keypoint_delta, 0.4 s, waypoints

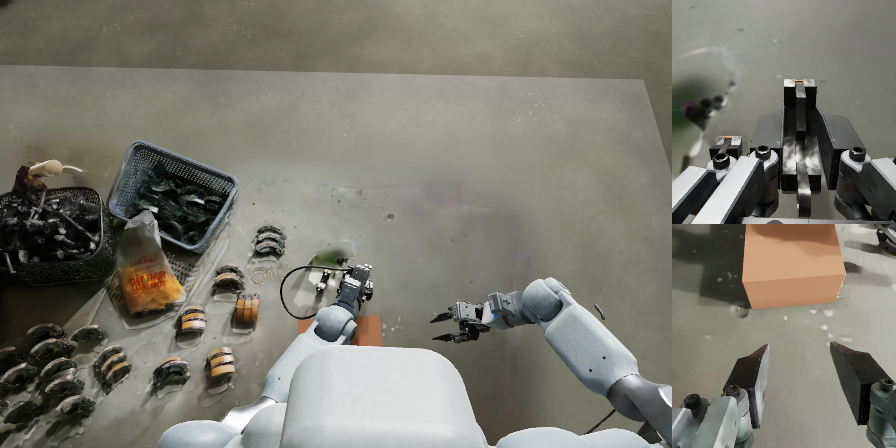R 242 1294 350, -70 71 -2, -3 0 100, 42. L 76 1388 542, 29 64 71, 93 0 -37, 19. Camera 1442, -1 89 45, 100 1 0

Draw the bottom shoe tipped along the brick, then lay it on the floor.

R500500500500500496500500505 L502514498482500508517500494
